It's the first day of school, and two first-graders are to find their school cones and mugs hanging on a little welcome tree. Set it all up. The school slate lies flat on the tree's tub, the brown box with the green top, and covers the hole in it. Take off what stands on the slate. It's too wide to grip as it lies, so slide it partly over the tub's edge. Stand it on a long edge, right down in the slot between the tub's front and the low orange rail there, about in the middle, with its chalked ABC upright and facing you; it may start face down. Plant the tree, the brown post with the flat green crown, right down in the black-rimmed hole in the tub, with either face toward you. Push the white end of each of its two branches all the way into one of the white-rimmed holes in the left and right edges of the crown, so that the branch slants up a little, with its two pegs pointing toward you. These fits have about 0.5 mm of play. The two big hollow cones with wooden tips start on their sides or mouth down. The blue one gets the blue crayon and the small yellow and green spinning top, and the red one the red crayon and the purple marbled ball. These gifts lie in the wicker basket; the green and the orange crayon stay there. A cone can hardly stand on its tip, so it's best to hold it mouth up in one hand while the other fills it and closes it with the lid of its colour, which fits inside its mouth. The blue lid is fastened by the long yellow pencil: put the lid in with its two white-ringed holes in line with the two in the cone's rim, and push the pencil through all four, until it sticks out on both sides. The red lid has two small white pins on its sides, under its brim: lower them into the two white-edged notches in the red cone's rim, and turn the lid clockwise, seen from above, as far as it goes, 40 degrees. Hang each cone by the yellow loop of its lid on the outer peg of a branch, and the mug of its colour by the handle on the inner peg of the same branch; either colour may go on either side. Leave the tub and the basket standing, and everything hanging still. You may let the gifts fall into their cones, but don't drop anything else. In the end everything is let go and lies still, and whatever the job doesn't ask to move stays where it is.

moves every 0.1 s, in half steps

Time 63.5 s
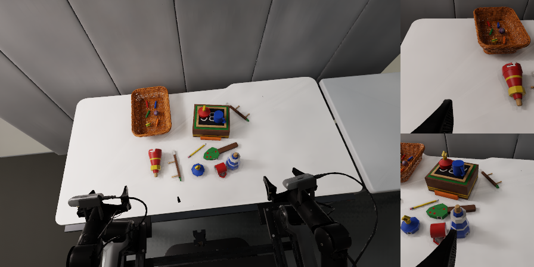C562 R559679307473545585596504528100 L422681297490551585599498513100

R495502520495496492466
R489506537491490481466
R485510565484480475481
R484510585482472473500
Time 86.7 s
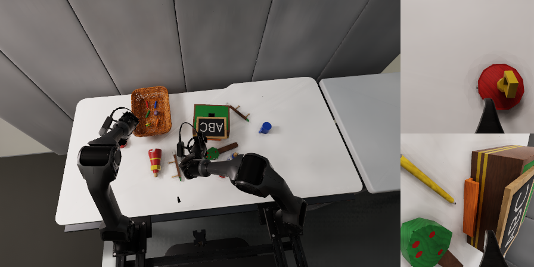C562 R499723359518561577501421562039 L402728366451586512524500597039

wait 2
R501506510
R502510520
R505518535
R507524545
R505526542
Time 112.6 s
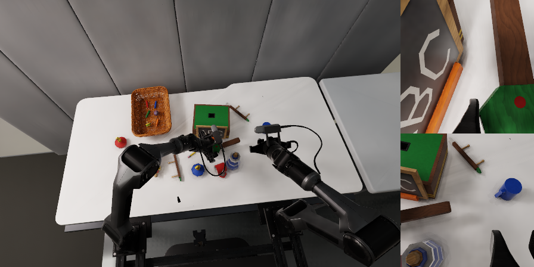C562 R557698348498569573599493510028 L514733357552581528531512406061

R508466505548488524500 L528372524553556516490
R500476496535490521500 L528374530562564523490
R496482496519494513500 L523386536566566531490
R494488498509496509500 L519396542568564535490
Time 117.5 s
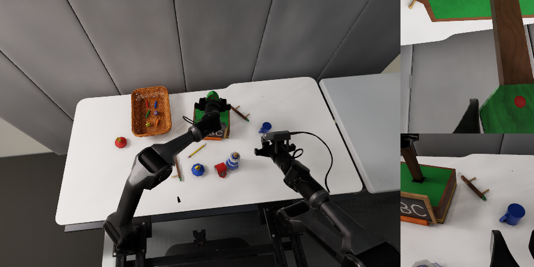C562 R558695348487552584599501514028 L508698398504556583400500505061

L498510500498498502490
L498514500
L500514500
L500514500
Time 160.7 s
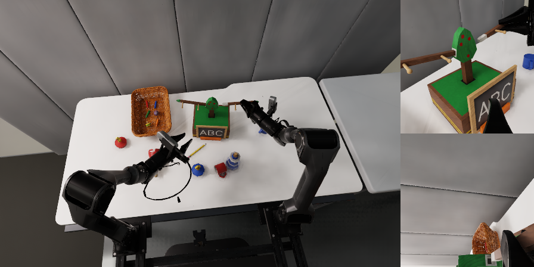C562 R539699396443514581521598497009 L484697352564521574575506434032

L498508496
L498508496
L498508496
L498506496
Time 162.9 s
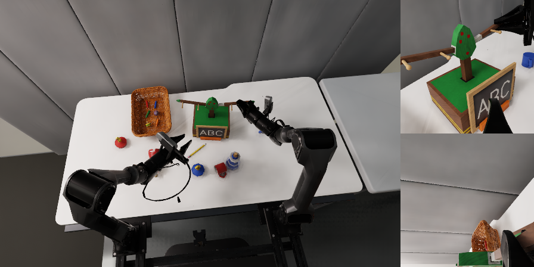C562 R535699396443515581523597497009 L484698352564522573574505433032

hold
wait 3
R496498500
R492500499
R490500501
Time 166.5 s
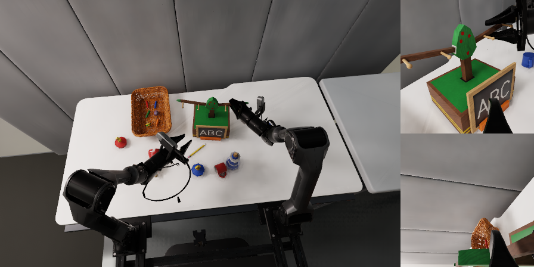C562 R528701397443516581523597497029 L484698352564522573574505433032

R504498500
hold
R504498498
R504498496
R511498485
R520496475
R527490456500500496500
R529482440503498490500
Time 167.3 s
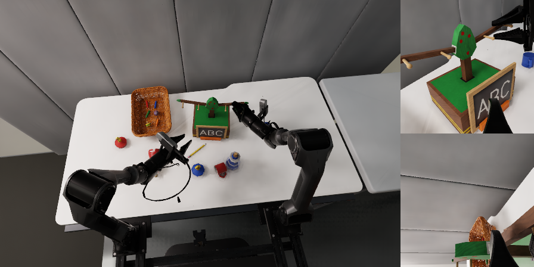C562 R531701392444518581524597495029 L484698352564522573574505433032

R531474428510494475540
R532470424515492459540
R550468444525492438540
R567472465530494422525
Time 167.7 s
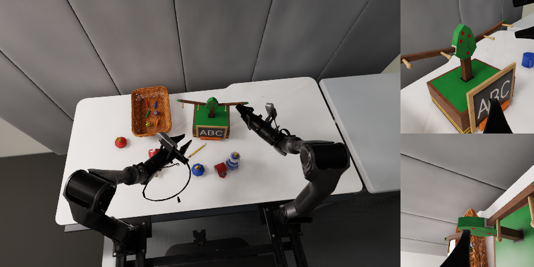C562 R537695382445522581546589507082 L484698352564522573574505433032

R595482495535498410512
R613492516535500406500
R624520527529496406500
R630538532525492408500
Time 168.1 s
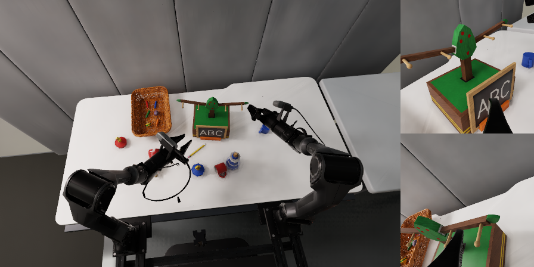C562 R555695384457531585582553522089 L484698352564522573574505433032

R619572521513484413500
R610602510502478420500
R587626490493472431500
R572638475487468439500
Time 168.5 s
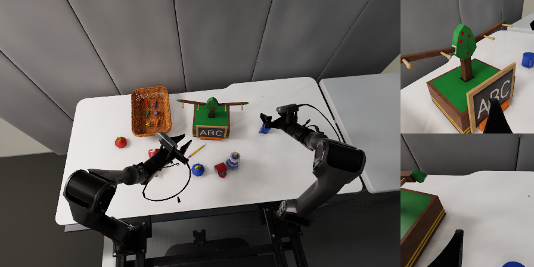C562 R572712385462546580592514535089 L484698352564522573574505433032

R549636462483466453500
R535630455483466463500
R521604457486472475500
R513578465489478481500
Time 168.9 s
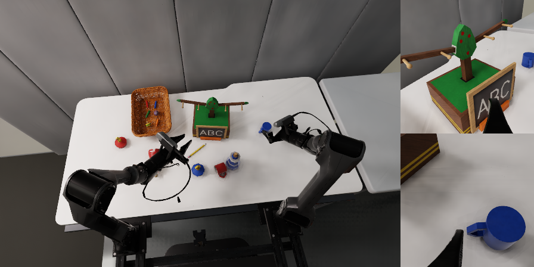C562 R577732378459560568586501551089 L484698352564522573574505433032

R508544479495488490500
R507522488496494494500
R506510494
R504508496
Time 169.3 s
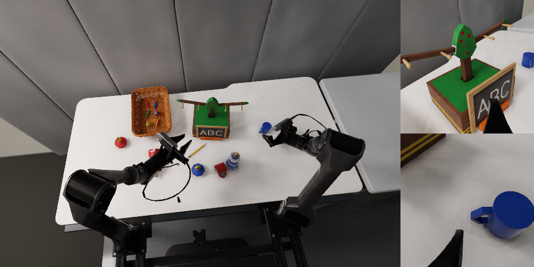C562 R577735376458562566584499555089 L484698352564522573574505433032

R506508498
R506506498
R504506498
R504504498
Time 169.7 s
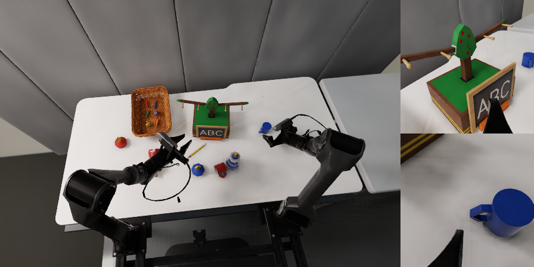C562 R578735376458563566584498555089 L484698352564522573574505433032

hold
hold
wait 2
R491506507
R485512513
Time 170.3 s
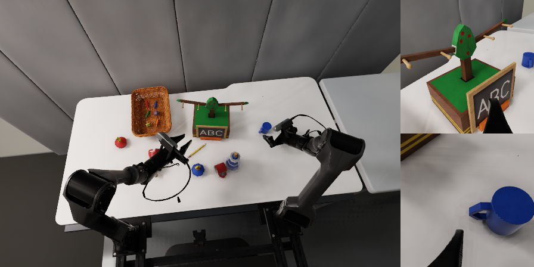C562 R578736376458563565584499555089 L484698352564522573574505433032

R476520522502500502500
R472522530
R471522534
R474522532
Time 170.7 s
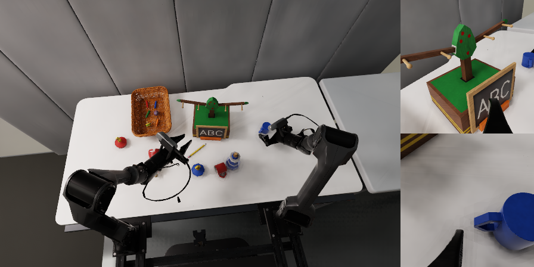C562 R574741380458563565584499555089 L484698352564522573574505433032

R480516527
R486512521
R491506513
R493502508
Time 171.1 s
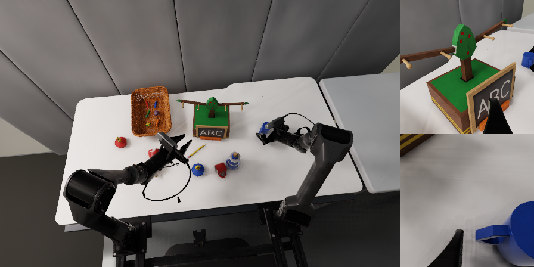C562 R572743382458563566584499555089 L484698352564522573574505433032

R496500504
R496498504
R496498504500500500463
R496498504500500500463
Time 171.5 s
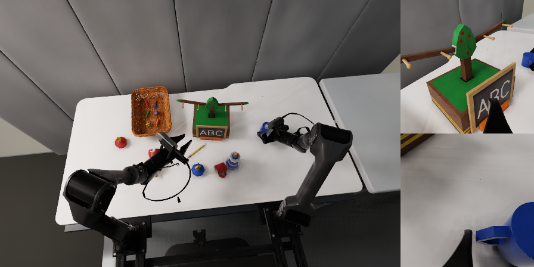C562 R572743383458563565584499555070 L484698352564522573574505433032

R498498504500502500478
R498498502500502500487
R498498502500500500487
R500498500502500500487
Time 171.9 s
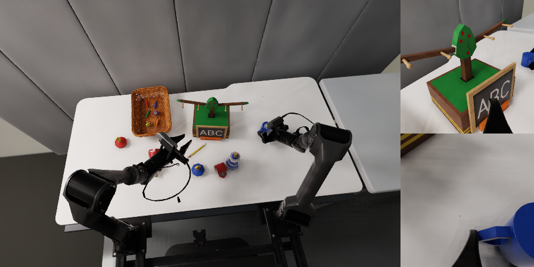C562 R572743383458563566584499554066 L484698352564522573574505433032

hold
hold
hold
hold
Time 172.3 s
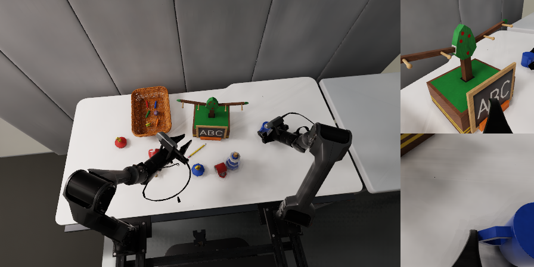C562 R572743383459563566584498554066 L484698352564522573574505433032

R498486498
R498470500
R482448499499506512490
R468432498497510520490
R434426493489522541490
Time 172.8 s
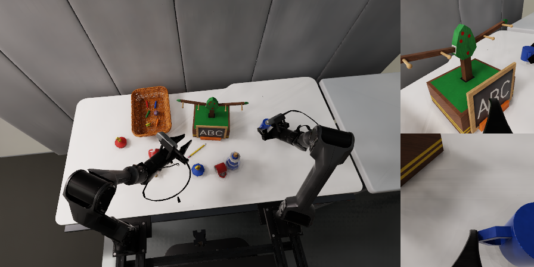C562 R569735384457560568586505550066 L484698352564522573574505433032

R408424493486530559490
R388424492480540577490
R384420497477546589490
R386420499473548594490
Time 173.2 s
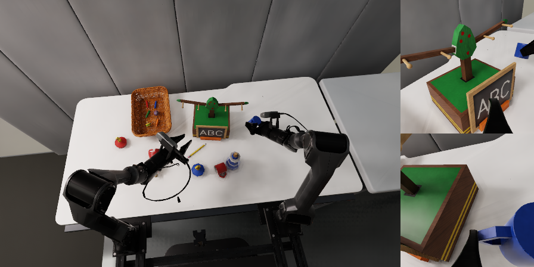C562 R551723382451550571585544528066 L484698352564522573574505433032

R390420502473546596490
R390422500471542596490
R390424498469536596490
R400438499472528584490
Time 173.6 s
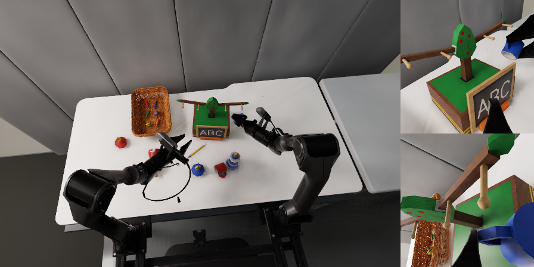C562 R532712382446537576555584498066 L484698352564522573574505433032

R412450501474522574490
R437468507484514549490
R459482513492508531490
R479492512499504516490
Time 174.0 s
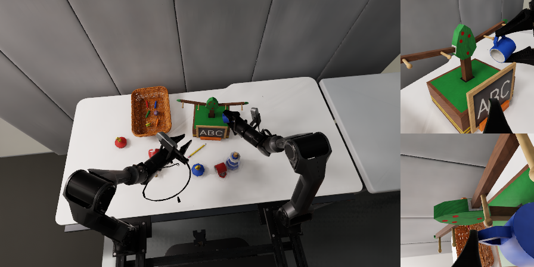C562 R522708382444531577532594485066 L484698352564522573574505433032

R489494509501502508490
R494492506
R494492506
R494490506
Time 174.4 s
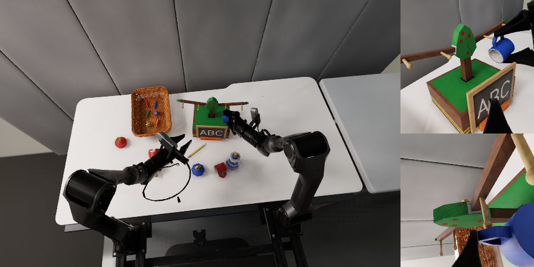C562 R522708383444530578529594484066 L484698352564522573574505433032

R494490506
R496492504
R498496502
hold
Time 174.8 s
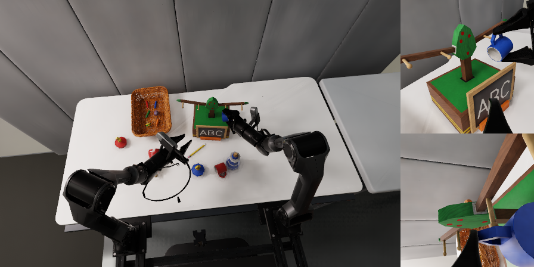C562 R521707384444528578528595486066 L484698352564522573574505433032

hold
hold
R498502502500500504490
R498502504500502506490
R499502510501502510490
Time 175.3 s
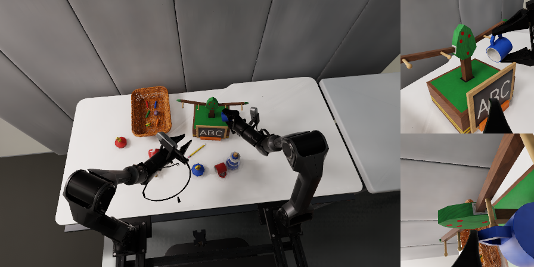C562 R521707384443527578526595485066 L484698352564522573574505433032

R499502516501502512490
R501500518503502512490
R501498518501502510490
R505498518501502508490
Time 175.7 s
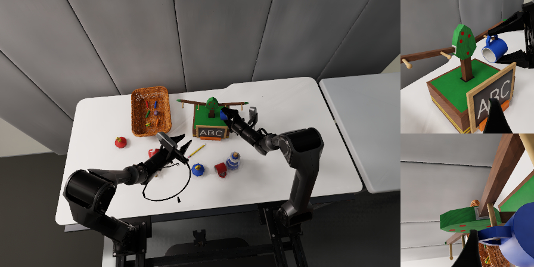C562 R520707386442523578520597486066 L484698352564522573574505433032

R507502519502502506490
R507504517502502506490
R507506511
R506506506
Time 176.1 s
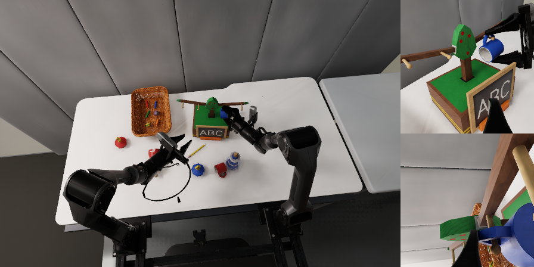C562 R520708389442521579517598486066 L484698352564522573574505433032

R506504502
R506500502
R506500500
R506500500
R506500500
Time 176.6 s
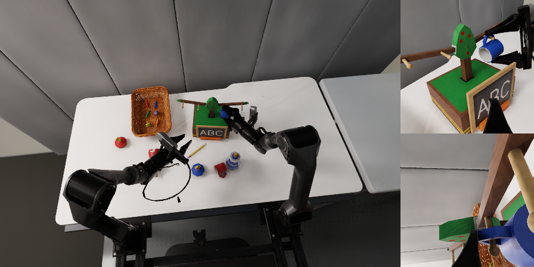C562 R520708389442520579516598486066 L484698352564522573574505433032

R504500500
hold
hold
hold
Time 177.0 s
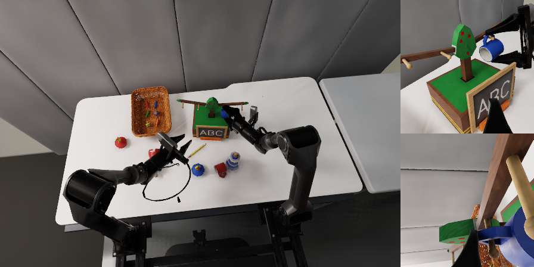C562 R521708389442520579516598486066 L484698352564522573574505433032

R502500500500500500514 L524510496498508500508
R500500500500500500514 L547520491496516502508
R502500496500500500510 L586528482494530500500
R505500492 L614530476494538498500
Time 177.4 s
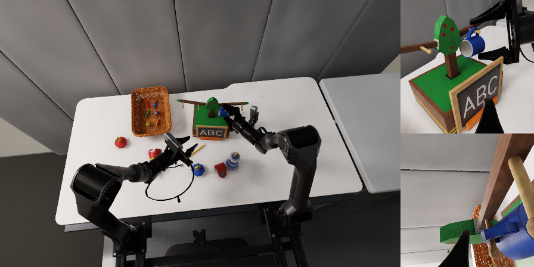C562 R521708389442520579516598487079 L492703350571525566568503426039

R514498479 L633534468496542498500
R522494470 L641534462496544498500
R530486450501498490500 L636530456498542496500
R533480436501498482500 L628528453498540496500
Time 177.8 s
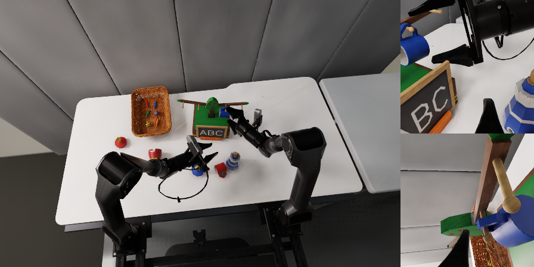C562 R525707384443521580517598486079 L513711344584527547548500412039

R532478416505496460500 L599522459498532496500
R531484404506496440500 L577514466500524498500
R534490394508492420500 L546504479500514498500
R536494388509488410500 L525496490502506498500
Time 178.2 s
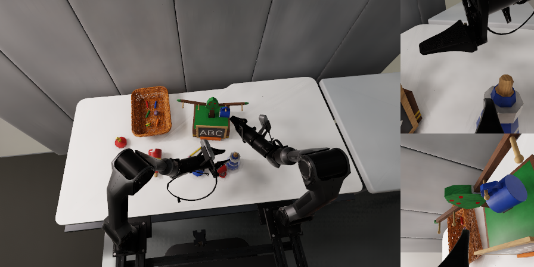C562 R530701368449533579547588494079 L524714339590527535537499407039

R548496389511486407500 L512494497
R556500392509484404500 L510494499
R570500397507482406500 L508494501
R578498400503482410500 L508492501
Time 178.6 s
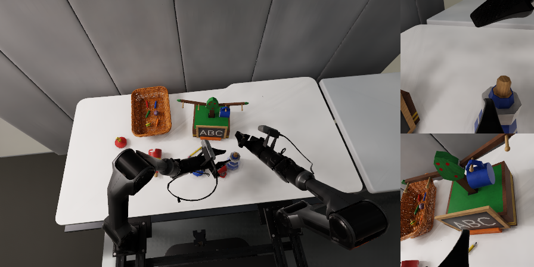C562 R539698351463549579584554507079 L525714338590526535536499407039

R592500401498482416500 L506494500
R602502401494482417500 L504496500
R600508397485482429500
R592510395480482440500
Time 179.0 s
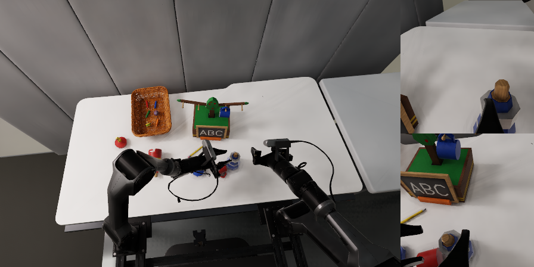C562 R553697338478560577597517515079 L525713338590526535536500407039

R571506413481486456500
R551504430484490469500
R525504458489494483500
R512504477492498493500
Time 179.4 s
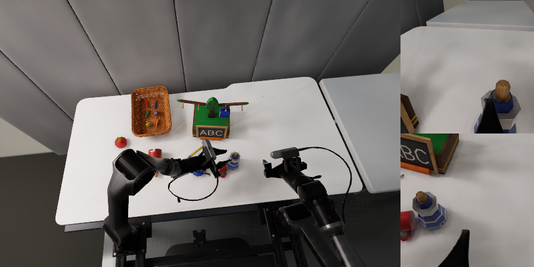C562 R564698326487569572598497521079 L525713338590526535536499407039

R503502490
R500500494
R498500494
R498500494
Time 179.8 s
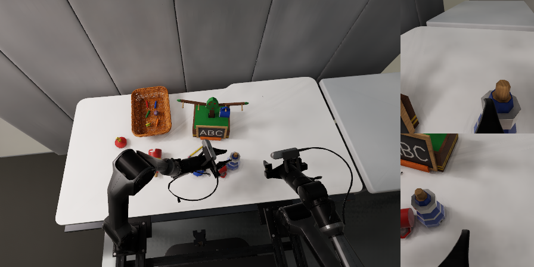C562 R564698325487569571598496521079 L525713338590526535536499407039

R498500496
hold
hold
hold
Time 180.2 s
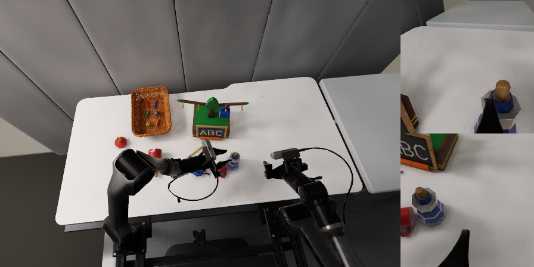C562 R564698325487570570598497521079 L525713338590526535536499407039

hold
L512502505
L525506510
L539512515
L545518517498500500500
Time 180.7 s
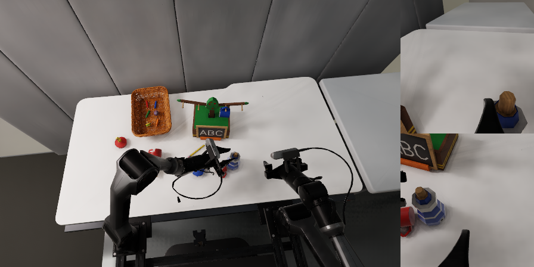C562 R564698325487570570598497521079 L530713340590525535536500407039

L541518515
L533516513
L519512507
L512510505
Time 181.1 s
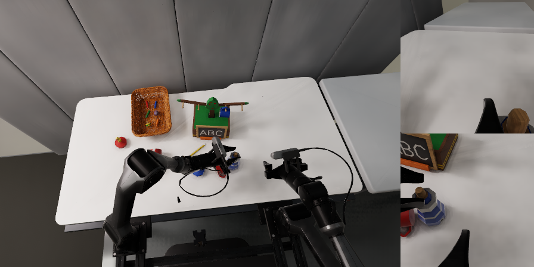C562 R564698325487570570598497520079 L535715342591524535536501407039

L504508502
L502508500
L500506500496500500461
L500506500496500500461
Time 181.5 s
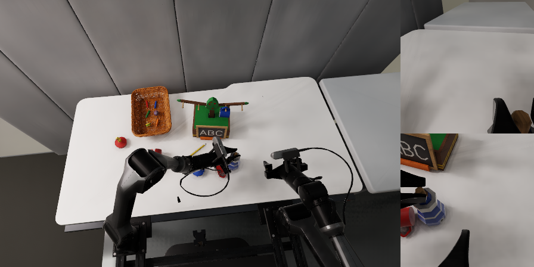C562 R564698325487570570598497520079 L536715342590525535536500407019

L500506500498500500477
L498506500498500502488
L498506500498500502488
L498506500498500502488
L498506500
L498506498
L498506498
L498506500
L498504500
L498504500
L498504500
L498504500
L498504500
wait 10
